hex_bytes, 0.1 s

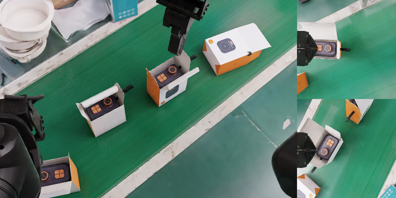R 70 746 511, -2 100 2, 44 -1 90, 0. L -242 745 225, 0 100 0, -23 0 97, 0. Camera 954, 0 89 45, 100 0 0

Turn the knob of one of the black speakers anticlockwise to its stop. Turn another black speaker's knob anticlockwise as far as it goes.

80B80B85680080382FFFF81780A8547F9807873FFF
